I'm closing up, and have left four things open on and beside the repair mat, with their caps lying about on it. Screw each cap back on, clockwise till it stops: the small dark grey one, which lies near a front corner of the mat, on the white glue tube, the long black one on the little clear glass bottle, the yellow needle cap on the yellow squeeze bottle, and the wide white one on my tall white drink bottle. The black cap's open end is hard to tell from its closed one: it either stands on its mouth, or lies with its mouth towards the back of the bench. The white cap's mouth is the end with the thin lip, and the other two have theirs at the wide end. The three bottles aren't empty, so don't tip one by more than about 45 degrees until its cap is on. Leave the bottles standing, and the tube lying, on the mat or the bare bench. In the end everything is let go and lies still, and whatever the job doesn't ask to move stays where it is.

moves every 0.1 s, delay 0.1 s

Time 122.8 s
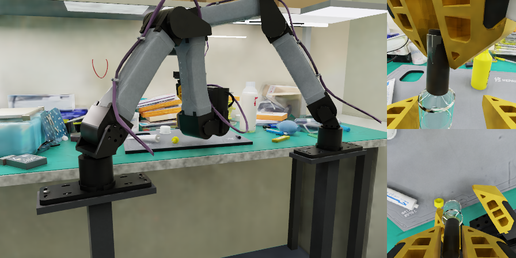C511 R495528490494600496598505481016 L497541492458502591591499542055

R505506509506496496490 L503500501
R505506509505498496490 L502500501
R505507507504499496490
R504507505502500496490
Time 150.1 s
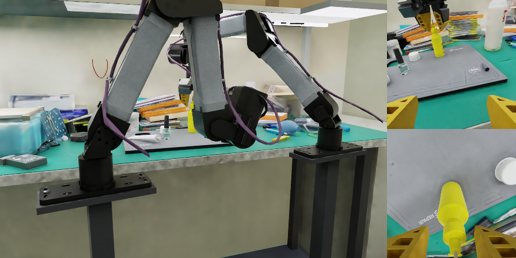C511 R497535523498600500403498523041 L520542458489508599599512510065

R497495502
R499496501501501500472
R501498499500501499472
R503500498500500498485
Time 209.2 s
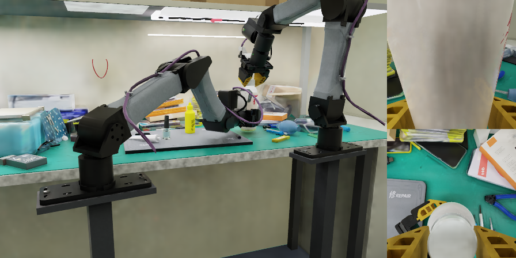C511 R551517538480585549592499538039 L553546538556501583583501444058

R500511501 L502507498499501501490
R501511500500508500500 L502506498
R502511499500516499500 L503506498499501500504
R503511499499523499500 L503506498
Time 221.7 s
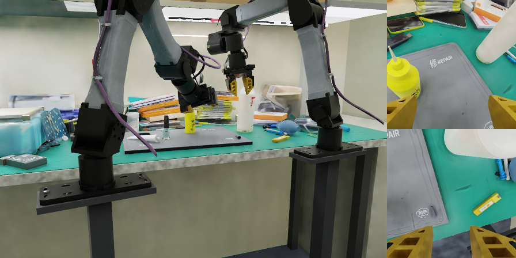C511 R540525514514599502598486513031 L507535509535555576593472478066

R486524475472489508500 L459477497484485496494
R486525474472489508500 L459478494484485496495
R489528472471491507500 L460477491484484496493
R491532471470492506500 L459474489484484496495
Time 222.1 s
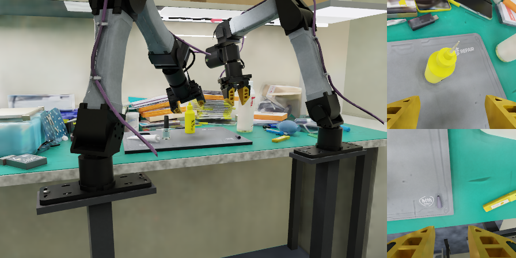C511 R537534510510598481596495526028 L496535508526570566594466498059

R496535469469495503500 L461472488485484496494
R500538467469497500500 L462472486486484497500
R502529471475498499500 L470473488490488498500
R501514477483500500500 L470474486490487498495
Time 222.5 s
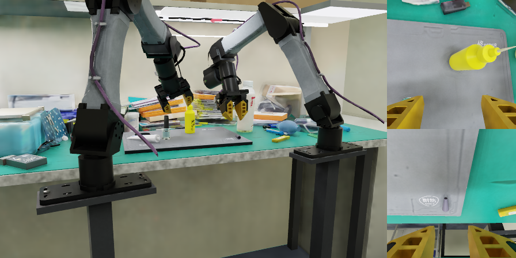C511 R535546504512590459595502532028 L487534505519582555591465520053

R500501484489501501500 L468473484489486498495
R500496487492502502500 L465472481487484498495
R500496487492502501500 L463473479485483498500
R501496488493502501500 L464477476484482498500
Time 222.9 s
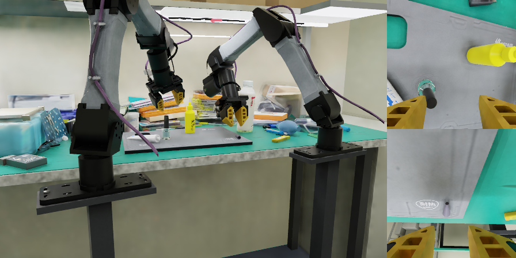C511 R535549503513588453594504534028 L480532501515589544586467538048

R501497488493502500500 L465481473482482498500
R502497489494502500500 L467487471481482499500
R503497491495501499500 L469492470480482499500
R503498493496501499500 L471500471478483500500
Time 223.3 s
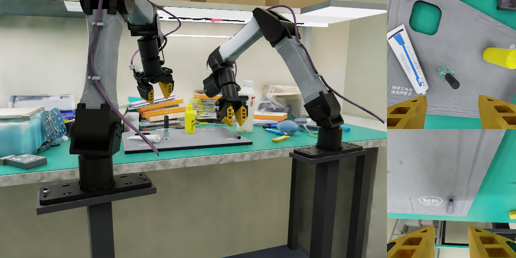C511 R535549501511586450594507532028 L471526496511594532577472557047

R502498497 L472506472476483500500
R502499499 L476519478476484501500
L480528483478486501500
L485525486482490502500
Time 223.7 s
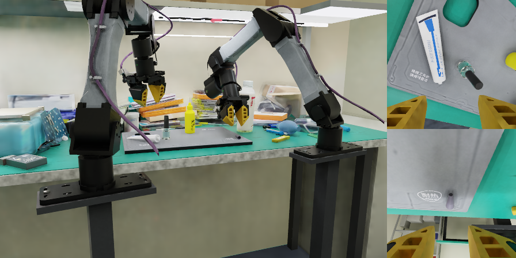C511 R535548499511584447595507531028 L466530492508599513566484574047

L489521491488493502500
L491513496493496502500
L492510499495498502500
L492511500496499502500
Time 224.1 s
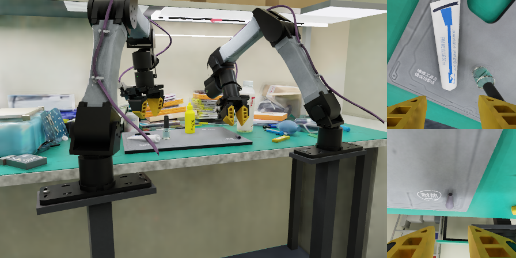C511 R535548499511584447595507531028 L465539490508600501560495580047

L492511501497499502500
L493507502
L493506503499500501500
L493507504
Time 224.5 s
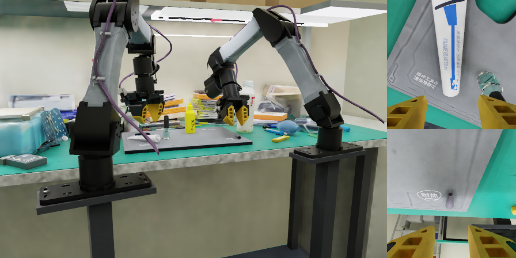C511 R535548499511584447595507531028 L465543490507600497559498580047

L493509504499500502500
L493508505499500502500
L493504504
L493501504
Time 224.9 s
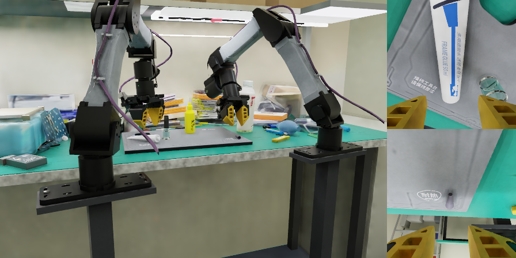C511 R535548499511584447595507531028 L465546490507600495559500581047

L493497505
L492496505
L492496505
L494497503
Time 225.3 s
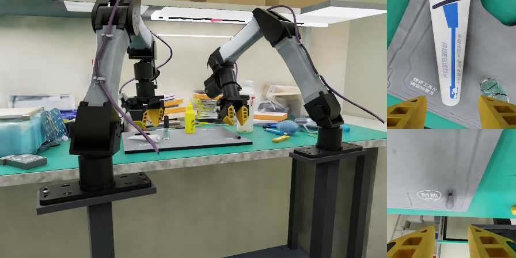C511 R535548499511584447595507531028 L465546490507600495559500581047

L494499501
L494500500
L495500500
L497500500
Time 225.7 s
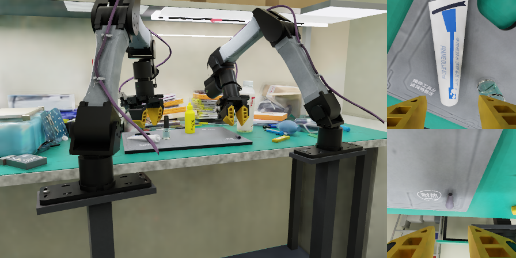C511 R535548499511584447595507531028 L464546491507600496559499581047

hold
hold
hold
hold
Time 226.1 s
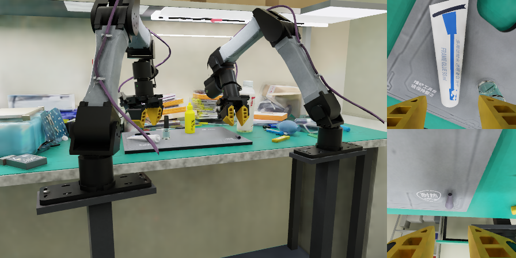C511 R535548499511584447595507531028 L464546491507600496559499581047

hold
hold
hold
R500508495499501498500 L500508498
R500514492498502497500 L500516498
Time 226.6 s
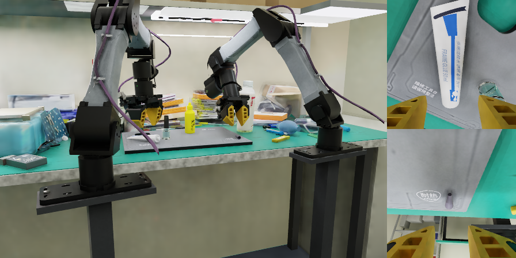C511 R536548499511584447595507531028 L463546491506600496559500581047

R500518490497503497500 L499521498
R496517494499504498500 L499523497
R493516496500504500500 L499522496
R491514497501504501500 L499519497
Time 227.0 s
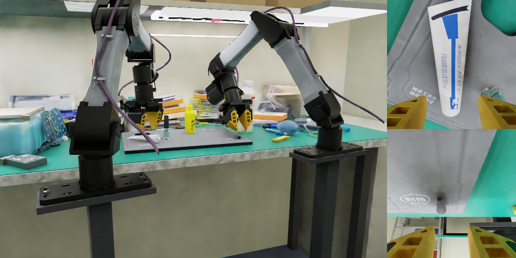C511 R538551496515581444595503530028 L463550491506600495559500580047

R490514496500504501500 L499517498
R490514496500504501500 L498517498
R490514495499504501500 L498517497499501500500
R490513494499504501500 L498517496
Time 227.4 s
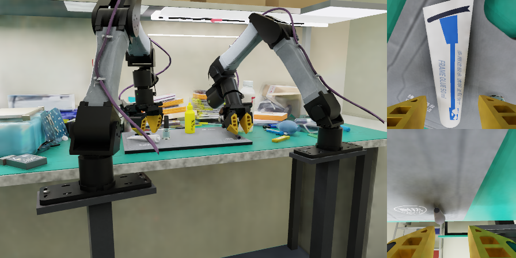C511 R539554496515581443596502528028 L463553491506600496560499580047

R489511495500504501500 L498515496
R490510496500503501500 L498512495
R491509497 L498510495
R491508498 L498509495
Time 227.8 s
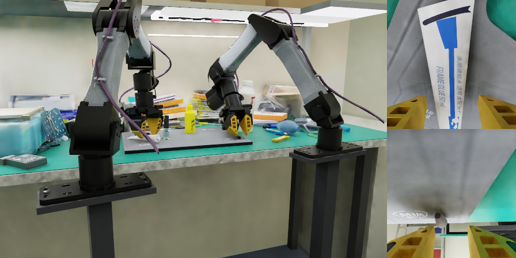C511 R538555495515580442596502527028 L463555491506600496560500580047

R492508499 L498508495
R492508499 L498508495
R492507499 L499507496
R493507499 L499504498
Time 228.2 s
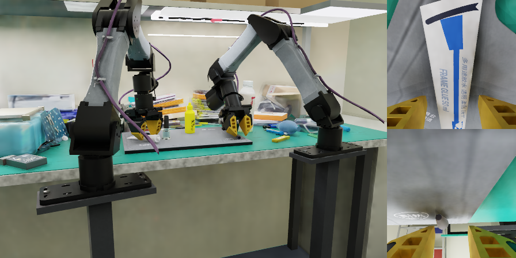C511 R538555494515580442597501526028 L463556490506600495560500580047

R493507499 L500502500
R494506500
R494506500500500503500
R494506500499500503500
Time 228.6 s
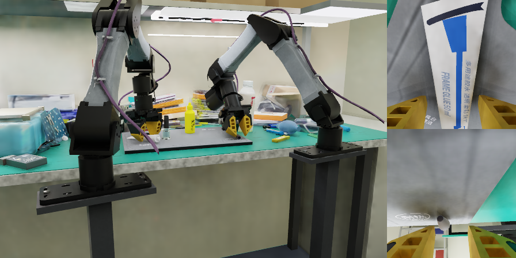C511 R538555494515580442597500525028 L463557490506600495560500580047

R494506500499500503500
R494506500499500503500
R495506500499500503500
R495506500499500503500
R495506500499499503500
R495506500499499503500
R495506500499500503500
R494507500504499504500
R494507500508498505500
R493507500512497507500
R493506501514496507500
R493503501511496507500
R493501501507497506500
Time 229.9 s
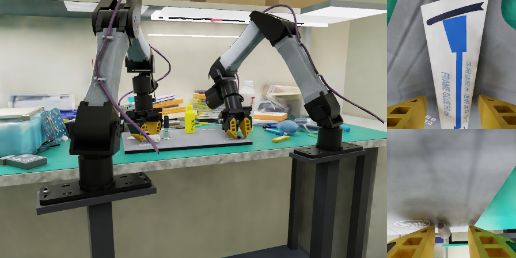C511 R538557494513585450597500525028 L463557490506600495560500580047

R493500501505498504500
R493500501504498504500
R493500501504498504500
R493500501504498504500
R493500501504498504500
R493500501504498504500
R493500501504498504500
R493500501504498504500
R493500501504498504500
R493500501504498504500
R493500501504498504500
R493500501504498504500
R493500501504498504500
R493500501504498504480 L500499500500500500468
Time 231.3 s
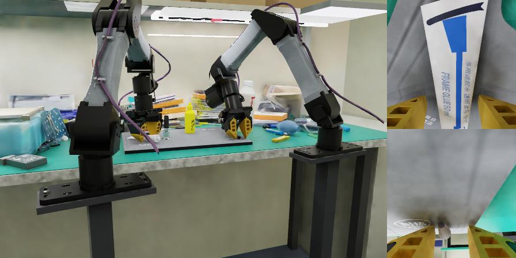C511 R538557494513586451597500526028 L463557490506600495560500580047

R493500501504498504480 L500499500500500500468
R497499502504498503490 L500499500500500500483
R499499503505498501500 L500499500500500500491
R499499504505498501500 L500499500500500500491
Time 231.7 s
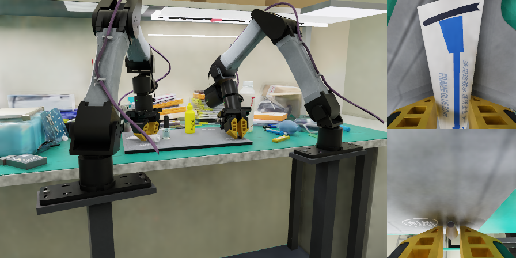C511 R536558494511586451597502526011 L463557490506600495560500580024

R499499504505498501500 L500499500500500500491
R499499503504498502500
R499499503504498502500 L500500500
R499499503504498501500
R499499503504498501500 L500499500
R497486504504493507500 L502483502501500497490
R494472505503489512500 L504467505501501493490
R491465505503486516500 L511454506501501489490
R489459506504485519500 L517449503501502485490
R487453506504486520500 L522450496500503483490
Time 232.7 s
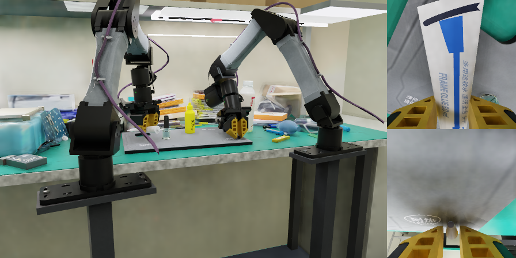C511 R535557494510587451594508532011 L463549494510599498560496580024

R490457505504489516500 L519464491498503486490
R492456503503489516500 L524463491499503484490
R493456501502487517500 L529460492500504481490
R493456501502487517500 L530460494501503481490
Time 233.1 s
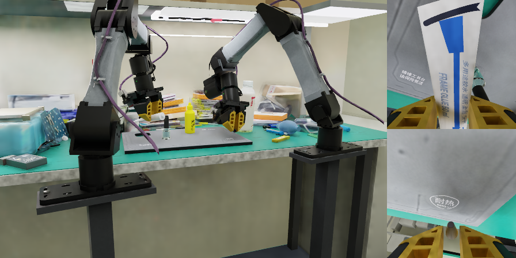C511 R532552495503588453589520542011 L468540494522597496560490579024

R491452502503486520500 L536460495501504478490
R491451501504484522500 L542461493500504475490
R494456501504487519500 L537467494500504479490
R493455501504486520500 L540471494499504477490
